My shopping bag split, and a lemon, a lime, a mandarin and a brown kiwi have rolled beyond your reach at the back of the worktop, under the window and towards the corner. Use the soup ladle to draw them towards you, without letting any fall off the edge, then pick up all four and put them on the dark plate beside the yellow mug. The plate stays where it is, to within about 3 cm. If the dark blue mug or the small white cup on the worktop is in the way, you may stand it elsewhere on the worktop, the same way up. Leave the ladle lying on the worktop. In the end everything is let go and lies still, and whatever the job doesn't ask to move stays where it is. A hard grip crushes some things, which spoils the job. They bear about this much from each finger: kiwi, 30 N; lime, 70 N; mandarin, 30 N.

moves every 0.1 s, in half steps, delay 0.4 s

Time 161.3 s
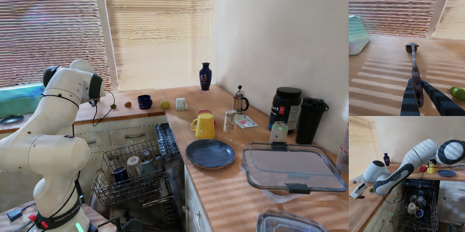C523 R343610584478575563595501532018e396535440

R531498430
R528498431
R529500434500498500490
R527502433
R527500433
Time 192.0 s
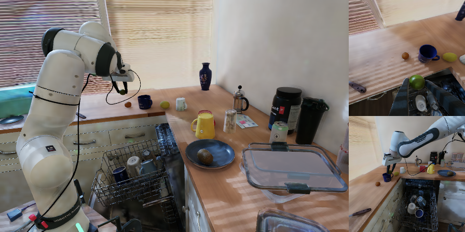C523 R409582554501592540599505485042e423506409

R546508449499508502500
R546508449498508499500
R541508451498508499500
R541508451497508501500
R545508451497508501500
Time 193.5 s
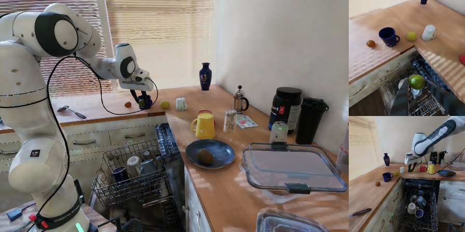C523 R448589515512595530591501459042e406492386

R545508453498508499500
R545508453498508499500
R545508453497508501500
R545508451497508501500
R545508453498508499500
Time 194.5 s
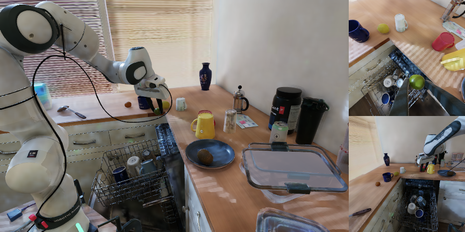C523 R472593490517596522583498445042e399491381

R545508453496508498500
R547508452496510498500
R547508452498510499500
R546510453498508499500
R546510453498508499500
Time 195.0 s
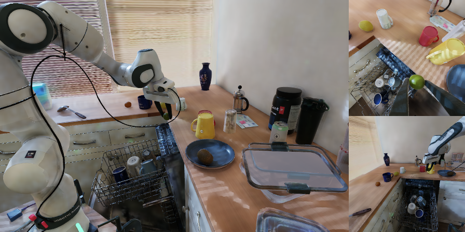C523 R486595476520596518578496437042e400490380

R548512454496508498500
R550510455496508498500
R549510457498508499500
R550510455497508501500
R550510455497508501500
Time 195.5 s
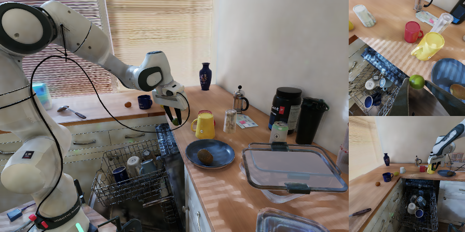C523 R498597462522597513571493430042e402490379

R550510455496508500500
R550510455496508498500
R547510456496508498500
R550510455498508499500
R551510453497510501500
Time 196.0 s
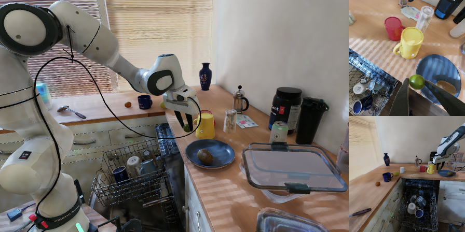C523 R511600449523597509565491424042e407491379

R550510455497510501500
R549512457496508500500
R550512455496508498500
R548512454498508499500
R546524460498508499500
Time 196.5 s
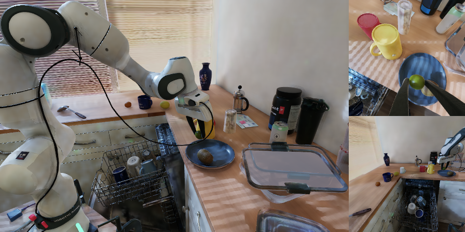C523 R524602436525597504558488419042e414491378

R541534464497506501500
R530556479
R521564488500502500500
R507554499
R502536501
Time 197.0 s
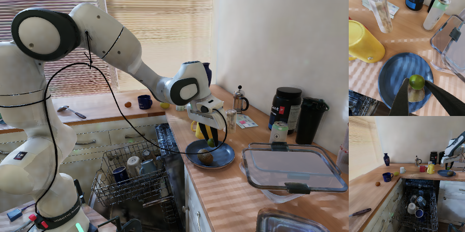C523 R534605425525597499551486415042e421493376

R501512503501500498518
R500506504501500498518
R501502503500500500510
hold
R502458501
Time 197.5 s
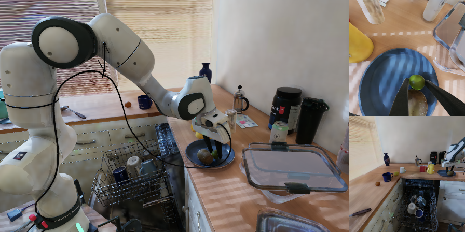C523 R538618421525597498550486414042e431496375

R501414503
R466392515
R434410528
R450462521
R486492502
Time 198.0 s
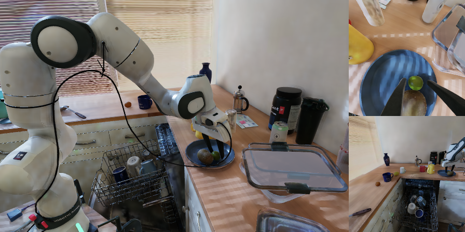C523 R539613421526597498549485414058e429496375

R509512495
R505508503
R500498504
hold
hold
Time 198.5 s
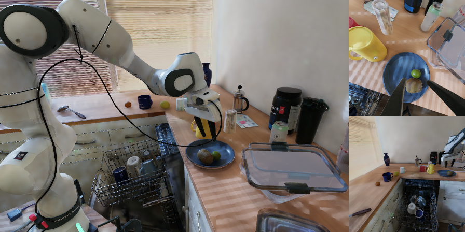C523 R531597424525597497549485414058e414491376

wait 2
R483502523503496499500
R466502544504492500500
R452502559505490498500
R452500555505490498500
R456502550505490498500
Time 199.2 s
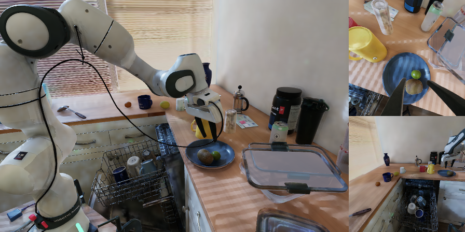C523 R531598424525597498549485414058e415492376

R457504553505490498500
R456502555505490498500
R456502555505490498500
R455500552505490498500
R457502553507492499500
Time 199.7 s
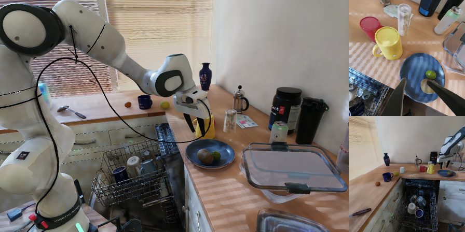C523 R520599439526597504557488419058e410491378

R455502554507492499500
R457502553505490498500
R457502553505490498500
R457502553505492498500
R456502555505492498500
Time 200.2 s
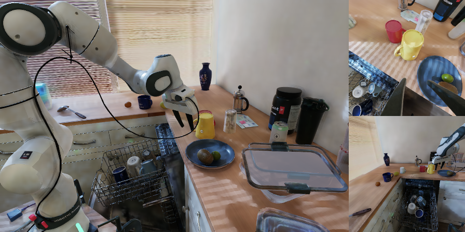C523 R509599452526596511564491424058e406491379

R456502555505490498500
R456502555507490499500
R459504554507490499505
R458504555507490499505
R458504555504492500500
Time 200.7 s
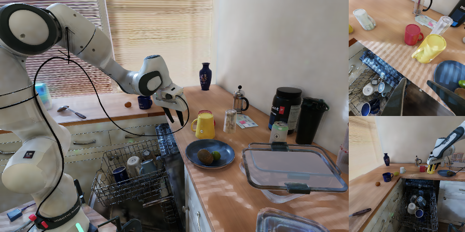C523 R497599468526595518571493430058e404491380

R458504555504492500500
R457502557505490498500
R458502555507490499500
R458504555505490498500
R459502558505490498500
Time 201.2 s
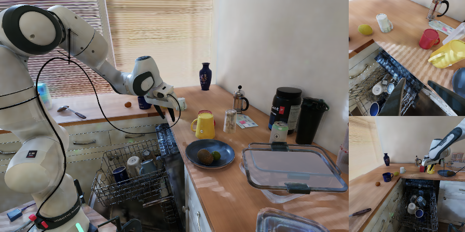C523 R486600481525594524577496436063e404491381

R459504558505492498500
R458502555507492499500
R458502555505490498500
R458504555504490500500
R459504558504492500500
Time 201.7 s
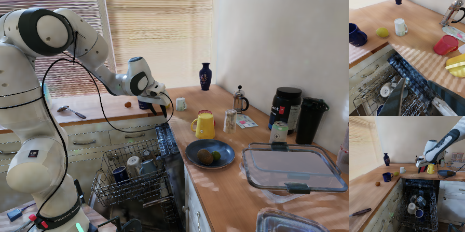C523 R473600497523592531583498445063e407492384

R459502558507490499500
R457502557507490499500
R458504555504492500500
R459502558505490498500
R460502556505490498500
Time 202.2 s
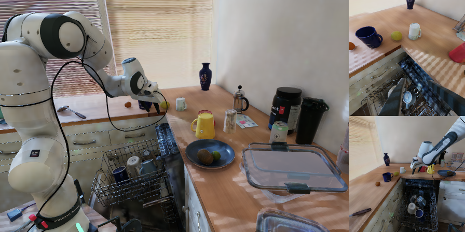C523 R462601511521590538588499452063e413493387

R459504554505492498505
R457504557505492498505
R457504559504490500500
R460504556504490500500
R460502556505490498500
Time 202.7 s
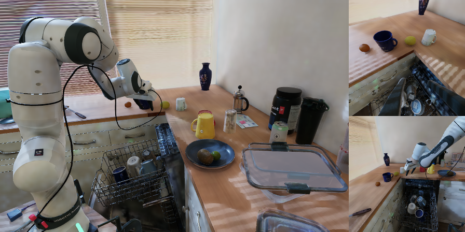C523 R451601525518588544592501461064e420497393

R457504557505492498500
R457504557505492498500
R460504556505490498500
R458504555505490498500
R457506557504490500500
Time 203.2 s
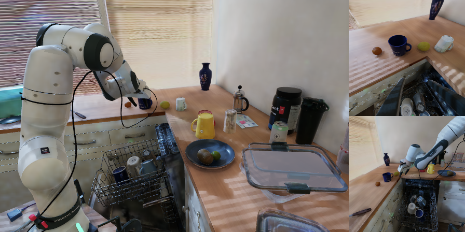C523 R440601538515586549595501469067e425501400

R458504560504492500500
R459504558505492498500e490528544
R457504557505490498500e487528542
R455504558505490498500
R459504558504490500500
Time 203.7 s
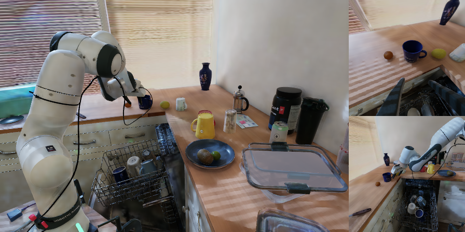C523 R429602552511583554597502478067e428508410

R462506557505490498500
R455504558505490498500
R455504558505490498500
R459508558504490497500
R468512553504492497500
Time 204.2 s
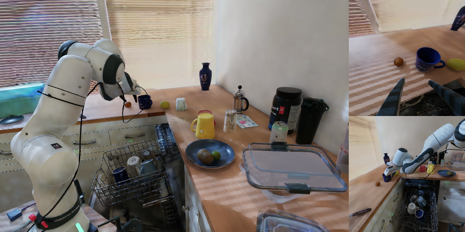C523 R416603568506581559599502487067e426516421

R471514546503494499500
R476510537503496499500
R488506521
R492510516501498498505
R495516515501498498505
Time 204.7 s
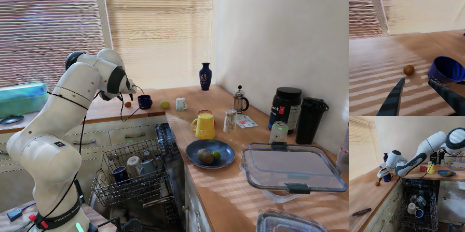C523 R406604582502578562600501496067e424526430

R494520517
R495516515
R494510513
R494512513503498499500
R494514513
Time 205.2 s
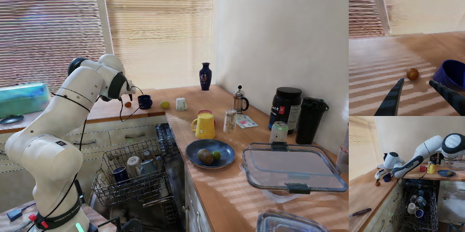C523 R403606587501578563600501498071e422532434

R497514512
R497506507
R496502505
hold
hold
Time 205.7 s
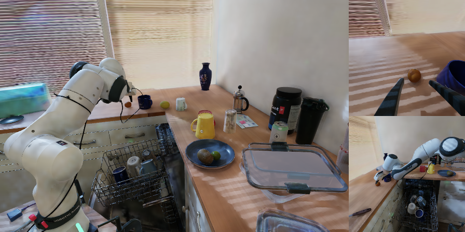C523 R402610590501577564600501499071e421536437

hold
R497502501
hold
hold
hold
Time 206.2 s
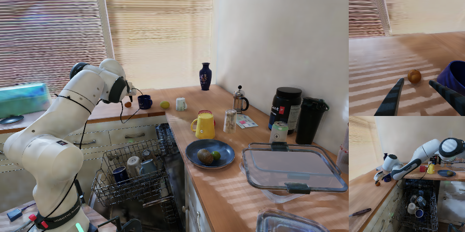C523 R402610590501577564600500499071e421538438

R500524520
R501546540
R500542538
R500526529500500500495
R503512521498500499495
R502512514497500501490
R497510507499500502490
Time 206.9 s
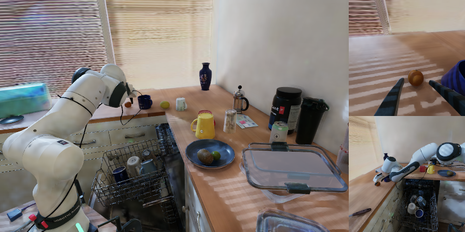C523 R402617595501577564600500499071e420544441

R498496499502500501490
R499492497500500500490
R500500496500500500490
R502502496500500500490
R501500498500500500490
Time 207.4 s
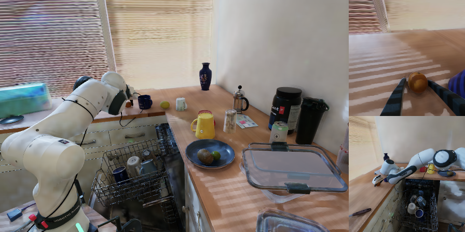C523 R402620599501577564600500499058e417552444

R501500498500500500490
R503474493500500500495
R504448486499502502495
R514430456496506503495
R520438430492508503505
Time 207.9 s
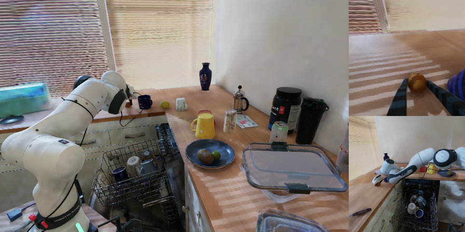C523 R402620599501577564600500499046e418550443

R525448414491508505500
R524446416493508506500
R521446419493508506500
R519446418493508506500
R521446419493510506500
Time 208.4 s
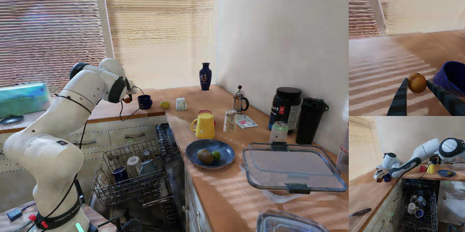C523 R405608591503579562600501494046e421537438

R523448418494510504500e488426428
R512470452
R498490486
R493504510
R498502508
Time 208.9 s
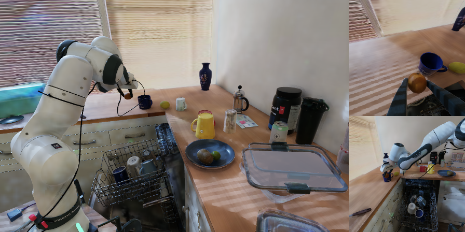C523 R413593568506583556599504484046e425515420

R499492506
R496494503
hold
hold
hold
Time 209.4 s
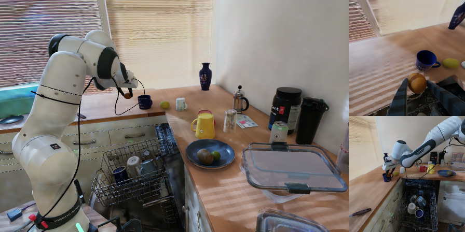C523 R414591564506584555598505482046e423510415

R521502479500504500500
R542504458500508500500
R550504446500508500500
R543504447499508502500
R539506450499508502500
R546504449500510500500
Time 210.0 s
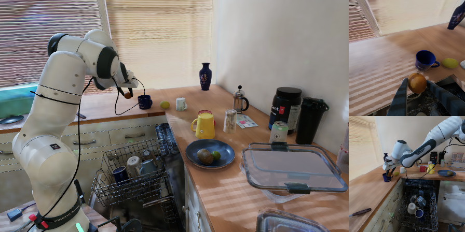C523 R417591562507584554598504481046e423509414

R547504447500510500500
R545504448500508500500
R544502450500508500500
R545504448500508500500
R545504448498508499500
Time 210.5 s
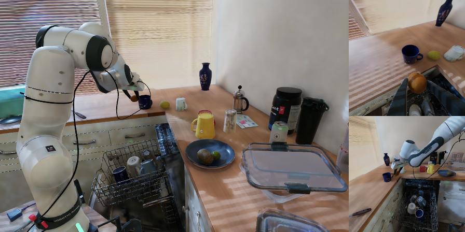C523 R430592548512584553596504472046e422502404

R546504449498510499500
R545504451499510502500
R544504450500508500500
R546504449500508500500
R544504450500510500500
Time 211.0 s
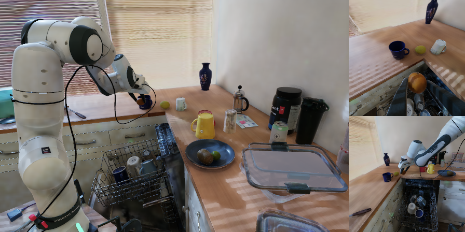C523 R442593535517585551593503464046e418497395

R545504451500508500500
R545504451500508500500
R546504449500510500500
R546504449500510500500
R546502449500508500500
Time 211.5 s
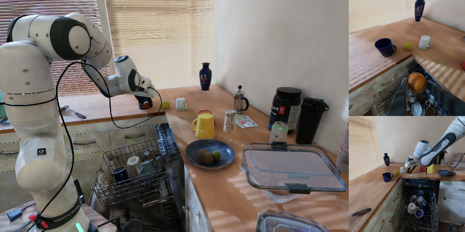C523 R455595522521585548590503456046e414494389

R545504451500508500500
R547502452498510499500
R547504452499510497500
R548504450501508498500
R546504449500508500500
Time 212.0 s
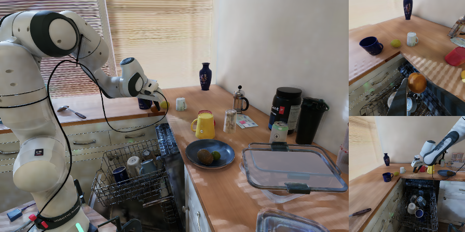C523 R467596509525586545586502449046e409492385

R546504449500508500500
R545502453498510499500
R548504450498510499500
R549502452498508499500
R550504451500508500500
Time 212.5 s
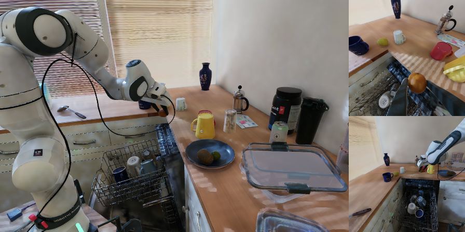C523 R480597495529586542581501441046e407491382

R547504452500510500500
R545504451501510498500
R547502452499508497500
R550504451498508499500
R552504451498510499500
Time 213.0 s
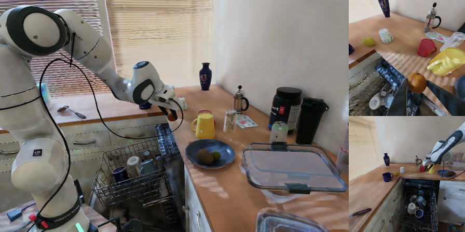C523 R493599482533587538576500435046e407491380

R550504455500510500500
R549506457500508500500
R554506457500508500500
R554506457498510499500
R555504459498510499500
